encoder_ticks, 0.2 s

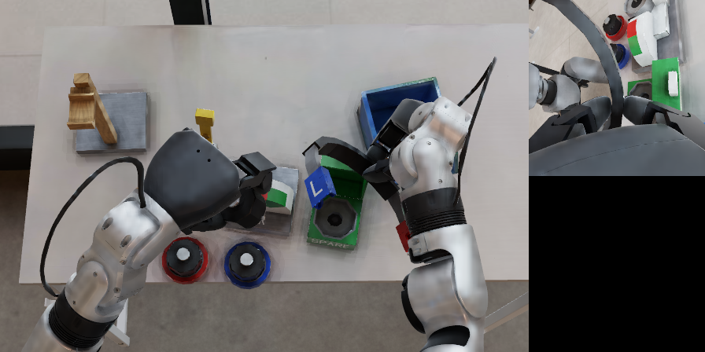R joints -67 -27 26 52 -37 45 65, 360 -141 137, -41 68 -61, 77 -10 -63, 9, tips -23 79 126, -23 96 123, -56 47 56. L joints -40 28 -16 -24 37 6 -43, 289 20 252, 6 -39 -92, 52 -77 36, 43, tips 13 52 126, 12 102 132, 44 34 51. Camera 39 1 1029, 34 -1 -94, -3 -100 0
1280,1746,2342,2639,1626,2555,2785,9,-23,79,126,-23,96,123,-56,47,56,1591,2366,1862,1773,2467,2120,1557,43,13,52,126,12,102,132,44,34,51

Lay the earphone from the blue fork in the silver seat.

1280,1746,2342,2639,1626,2555,2785,0,-23,79,126,-23,97,123,-56,47,56,1596,2391,1817,1868,2521,2052,1615,24,13,52,126,12,103,132,44,34,51
